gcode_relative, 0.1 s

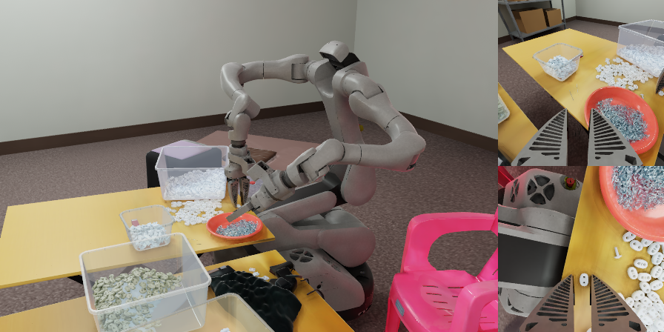R 392 -5 15, 0 0 -100, 97 23 0, 29. L 517 310 125, 52 -56 -65, -73 -68 0, 38. Camera 974 1683 822, -33 -88 -34, -94 35 0

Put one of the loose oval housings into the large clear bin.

T1 G91 G1 X0.6 Y1.2 Z-1.0 A0.2 B-0.3 C0.1 S29.6
T2 G91 G1 X0.0 Y0.0 Z0.0 A0.0 B0.0 C0.0 S40.0
